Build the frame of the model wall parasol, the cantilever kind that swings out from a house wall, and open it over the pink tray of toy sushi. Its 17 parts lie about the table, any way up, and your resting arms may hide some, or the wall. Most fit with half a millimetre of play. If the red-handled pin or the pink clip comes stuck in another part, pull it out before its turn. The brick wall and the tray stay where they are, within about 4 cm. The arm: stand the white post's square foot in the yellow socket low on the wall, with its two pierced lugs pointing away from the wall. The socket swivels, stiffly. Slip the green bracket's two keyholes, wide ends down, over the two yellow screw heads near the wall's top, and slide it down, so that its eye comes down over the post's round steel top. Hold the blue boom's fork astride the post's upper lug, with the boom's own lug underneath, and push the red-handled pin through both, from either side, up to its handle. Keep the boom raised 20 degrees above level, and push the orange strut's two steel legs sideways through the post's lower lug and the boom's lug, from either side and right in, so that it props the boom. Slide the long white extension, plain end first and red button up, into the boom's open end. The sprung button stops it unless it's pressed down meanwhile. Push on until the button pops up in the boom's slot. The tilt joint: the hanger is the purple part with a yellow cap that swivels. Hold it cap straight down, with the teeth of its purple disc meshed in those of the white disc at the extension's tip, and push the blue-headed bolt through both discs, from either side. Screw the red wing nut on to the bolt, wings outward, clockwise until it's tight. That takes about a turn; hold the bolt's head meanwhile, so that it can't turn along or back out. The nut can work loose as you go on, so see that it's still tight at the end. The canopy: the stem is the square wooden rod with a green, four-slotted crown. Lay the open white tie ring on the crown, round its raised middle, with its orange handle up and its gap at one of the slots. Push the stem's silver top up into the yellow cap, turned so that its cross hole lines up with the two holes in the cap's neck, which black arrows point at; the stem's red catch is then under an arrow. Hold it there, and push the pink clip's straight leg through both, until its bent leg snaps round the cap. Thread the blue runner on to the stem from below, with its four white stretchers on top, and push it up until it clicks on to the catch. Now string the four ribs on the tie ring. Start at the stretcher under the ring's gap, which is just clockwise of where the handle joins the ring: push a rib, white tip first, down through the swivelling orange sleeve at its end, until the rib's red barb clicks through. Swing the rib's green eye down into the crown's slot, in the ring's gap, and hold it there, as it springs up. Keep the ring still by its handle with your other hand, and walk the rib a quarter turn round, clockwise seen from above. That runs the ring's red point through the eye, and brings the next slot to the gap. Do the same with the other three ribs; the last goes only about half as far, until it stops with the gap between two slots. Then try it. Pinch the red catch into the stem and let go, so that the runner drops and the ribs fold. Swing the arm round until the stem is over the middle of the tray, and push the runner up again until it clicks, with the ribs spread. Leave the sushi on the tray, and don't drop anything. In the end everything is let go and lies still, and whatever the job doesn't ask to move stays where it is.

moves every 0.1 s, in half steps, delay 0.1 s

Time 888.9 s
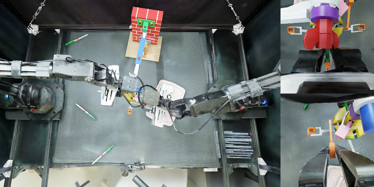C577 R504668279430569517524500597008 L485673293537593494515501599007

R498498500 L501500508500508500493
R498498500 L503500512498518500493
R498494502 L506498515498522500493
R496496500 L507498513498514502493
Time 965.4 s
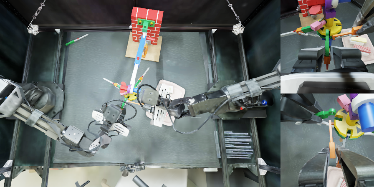C577 R503667280430569517524501597008 L486672282539557572412499548007

L503496494489500505493
L501496494
L501496492
L501496494
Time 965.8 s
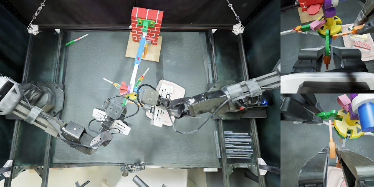C577 R503667280430569517524501597008 L486672281538560570412499548007

L501496494
L501496494
L503496494
L501496494
L503496494
L503496494
L502496496
L500496496
L502496496
L500496496
L500498496
L502496496
L503496494
L501498494
L502496496
L502496496
L501496494
L502496496
L502496496
L500496496
L501496494
L503496494
R502502498 L504494498492500501493
L506490505486500502493
R500502498 L506490505483500504493
L506488503479500504493
L508492505479500506493
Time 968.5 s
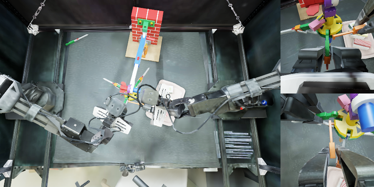C577 R503667280430569517524500597008 L486673282536567565413499549007

L508490505477500506493
L506492503477500508493
L506490503477500508493
L506490503477500508493
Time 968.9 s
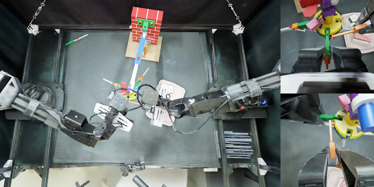C577 R503667280430569517524500597008 L486674282532576557413499550007

L506490503475500505493
L506490503475500505493
L504490502477500506493
L504492500477500508493
